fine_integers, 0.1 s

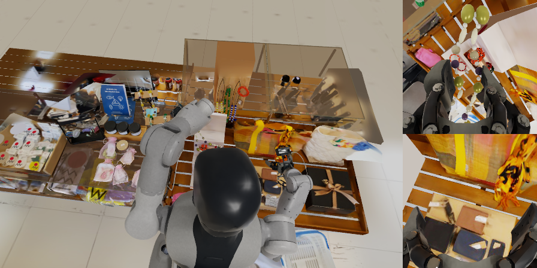R 457 -342 265, 79 22 -58, 27 -96 -1, 126. L 487 139 440, 24 20 -95, 82 -56 9, 39. Camera -186 43 1491, 53 4 -85, 11 -99 2
45671,-34182,26527,-26546,-3551,-13743,12620,48716,13880,44023,-26728,-14437,-4850,3904

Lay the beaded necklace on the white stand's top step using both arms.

45671,-34182,26527,-26546,-3551,-13743,12620,49827,13587,44611,-26518,-14792,-4939,2438
